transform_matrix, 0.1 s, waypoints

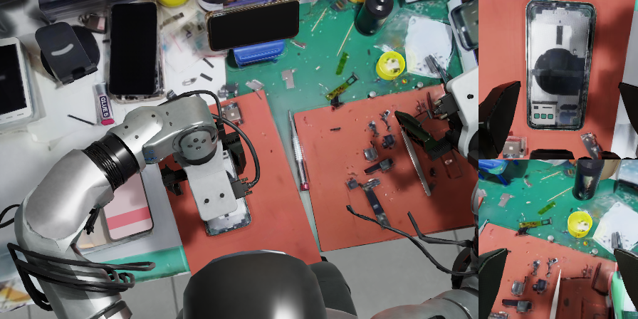R 291 -262 134, 69 33 -65, 38 -92 -6, 82. L 233 47 59, -28 -4 -96, -20 98 1, 81. Camera 110 18 910, 17 -2 -99, -13 -99 0
right matrix: 0.617 0.380 0.689 0.291 0.203 -0.923 0.327 -0.262 0.761 -0.062 -0.646 0.134; gripper: 0.082
left matrix: -0.941 -0.196 -0.277 0.233 -0.192 0.981 -0.041 0.047 0.280 0.014 -0.960 0.059; gripper: 0.081

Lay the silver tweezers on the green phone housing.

right matrix: 0.622 0.365 0.692 0.280 0.196 -0.929 0.314 -0.264 0.758 -0.060 -0.650 0.131
left matrix: -0.888 -0.364 -0.282 0.235 -0.348 0.931 -0.108 0.071 0.301 0.002 -0.953 0.085; gripper: 0.082
